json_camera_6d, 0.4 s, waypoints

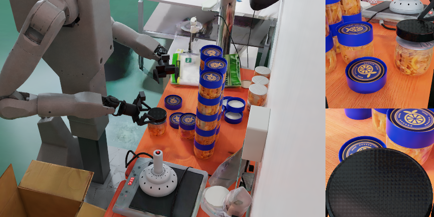R -56 29 1946, 87 20 45, 25 62 -75, 87. L 24 -143 2120, 13 74 -66, -99 8 -11, 90. Camera 1377, 0 -77 -64
{"right": {"position": [-0.056, 0.029, 1.946], "rotation": [0.430, -0.762, -0.484, 0.247, 0.615, -0.749], "gripper": 0.087}, "left": {"position": [0.024, -0.143, 2.120], "rotation": [0.023, -0.671, -0.741, -0.991, 0.083, -0.105], "gripper": 0.090}}

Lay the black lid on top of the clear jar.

{"right": {"position": [-0.057, 0.035, 1.950], "rotation": [0.431, -0.762, -0.484, 0.248, 0.615, -0.748], "gripper": 0.080}, "left": {"position": [0.025, -0.143, 2.120], "rotation": [0.021, -0.671, -0.741, -0.991, 0.083, -0.104], "gripper": 0.090}}
